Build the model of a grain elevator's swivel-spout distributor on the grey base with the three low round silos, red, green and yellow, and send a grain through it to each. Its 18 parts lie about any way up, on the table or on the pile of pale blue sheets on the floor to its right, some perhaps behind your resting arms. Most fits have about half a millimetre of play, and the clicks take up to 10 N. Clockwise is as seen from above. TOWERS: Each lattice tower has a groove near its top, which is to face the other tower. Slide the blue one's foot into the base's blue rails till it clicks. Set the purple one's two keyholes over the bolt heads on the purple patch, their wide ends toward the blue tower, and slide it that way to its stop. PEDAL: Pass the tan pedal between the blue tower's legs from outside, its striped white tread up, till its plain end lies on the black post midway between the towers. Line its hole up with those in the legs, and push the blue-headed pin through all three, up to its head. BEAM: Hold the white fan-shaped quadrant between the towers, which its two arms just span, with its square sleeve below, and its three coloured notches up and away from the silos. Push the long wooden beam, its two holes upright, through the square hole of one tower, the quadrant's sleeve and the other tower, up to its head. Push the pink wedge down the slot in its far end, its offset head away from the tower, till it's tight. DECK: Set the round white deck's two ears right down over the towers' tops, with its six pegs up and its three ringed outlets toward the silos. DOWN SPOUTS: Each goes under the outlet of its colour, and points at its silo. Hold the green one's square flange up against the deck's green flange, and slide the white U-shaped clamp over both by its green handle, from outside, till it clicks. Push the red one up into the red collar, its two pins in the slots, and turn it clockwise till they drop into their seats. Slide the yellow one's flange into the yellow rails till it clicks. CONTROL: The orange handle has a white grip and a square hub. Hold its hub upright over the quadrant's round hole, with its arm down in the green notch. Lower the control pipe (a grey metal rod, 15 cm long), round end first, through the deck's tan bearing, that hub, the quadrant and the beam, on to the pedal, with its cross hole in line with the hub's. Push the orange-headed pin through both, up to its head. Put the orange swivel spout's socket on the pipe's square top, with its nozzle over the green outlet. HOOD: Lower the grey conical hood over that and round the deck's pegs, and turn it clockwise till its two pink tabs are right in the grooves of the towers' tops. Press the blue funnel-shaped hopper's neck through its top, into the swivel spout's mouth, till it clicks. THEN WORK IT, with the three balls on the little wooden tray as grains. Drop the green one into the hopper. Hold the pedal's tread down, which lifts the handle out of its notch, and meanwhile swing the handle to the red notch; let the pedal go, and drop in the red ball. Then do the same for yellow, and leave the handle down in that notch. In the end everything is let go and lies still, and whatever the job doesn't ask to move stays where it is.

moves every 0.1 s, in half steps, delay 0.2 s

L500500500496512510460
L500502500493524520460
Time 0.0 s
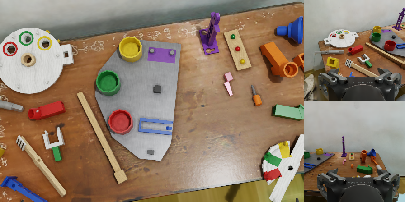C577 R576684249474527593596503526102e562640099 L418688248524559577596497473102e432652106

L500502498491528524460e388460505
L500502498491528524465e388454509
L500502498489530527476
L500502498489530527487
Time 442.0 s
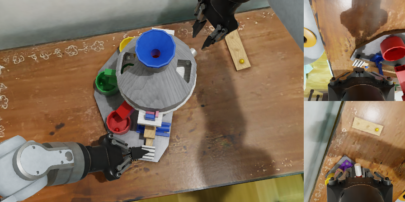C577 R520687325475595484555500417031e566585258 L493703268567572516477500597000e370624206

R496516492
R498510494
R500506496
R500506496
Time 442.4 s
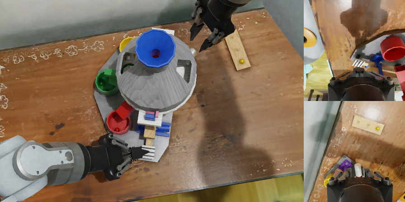C577 R519689325475595483556500417031e565586258 L493703268567572516477500597000e370625206

R500506496
R500506498
R502506498
R502506498
R502504498
R502504498
R502504498
R502504498
R502504498
R498514492 L498508500
R491522488 L498518500502500500500
R489524484498500500500 L498522498
R491522486 L500518496
R494516490 L500510500
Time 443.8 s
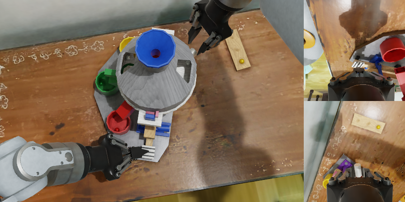C577 R518692324475595483556500417031e565586258 L492705268567572517477499597000e370625206

R494514490498500500500 L498510500
R496512492 L496512498
R494512494 L496512498
R494512494 L496512498
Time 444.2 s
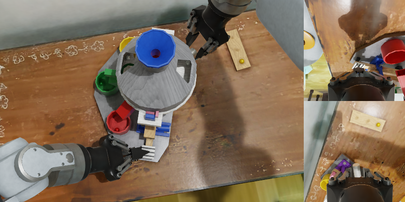C577 R517695322475595482555499417031e565587258 L493706268568572517477499597000e371625206

R494510494 L496512498
R496506496498500500491 L496514496
R498502498500500500491e508510500 L494518496498500502500
R498500498500502502493e510508500 L494516496
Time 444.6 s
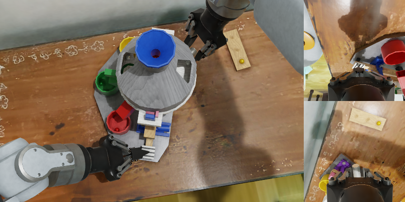C577 R516697321475595482555499417030e565588258 L493706268568571517477499597000e371626206

R496498496 L496512498
R496500498 L496512498
L496510496
L496510496
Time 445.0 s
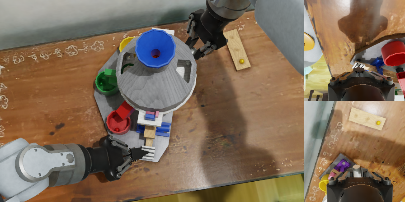C577 R516697321474595482555499416022e567589258 L493707268568571517477499597000e371626206

L496510496
L494510496
L494510496
L496510496
L496510496
L496510496
L494510496
L494510496
R508500490498514502500 L496510496
R517500479498528504500 L496510496
R527498473496532504500 L496510496
R523496469496532504500 L494510496
R516496467498532504500 L494512496
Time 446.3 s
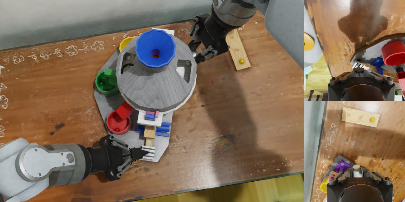C577 R517697319470594485543500410022e573587256 L493707268568571517477499597000e371626206

R516496463498532504500 L496510498
R512496463498532506500 L496510498
R510496463498532506500 L496510496
R508496462498532506500 L494510496
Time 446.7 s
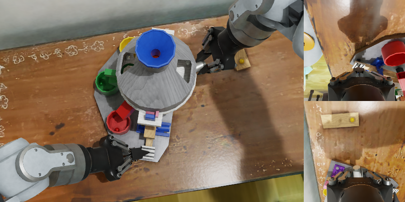C577 R520697313464593492519499402022e586583251 L493707268568571517477499597000e371626206

R504494462498532506500 L494510498
R500494460500532506500 L496510498
R498494462500530506500e562512457 L496510496
R494496460500530506500e556516459 L494510496
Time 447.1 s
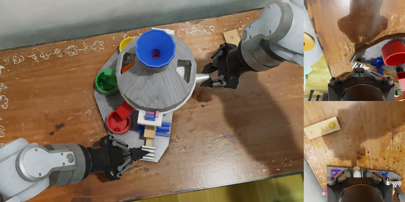C577 R522697307459591501494499400022e597581244 L493707268568571517477499597000e371626206

R490498460500532506500 L494510498
R488500457498532504500 L496510496
R486498459498532502500 L496510496
R484498461500530500500 L494510498
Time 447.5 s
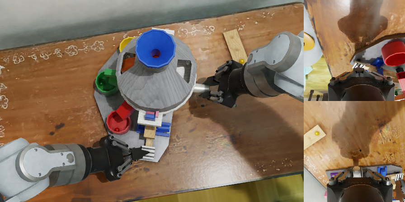C577 R522697300458590512470499405022e608583236 L493707268568571517477499597000e371626206

R482498461500530500500e513498485 L494510498
R478498461500532502500e506494494 L494510496
R482498465500530500500 L494510496
R480498467500530500500 L496510496
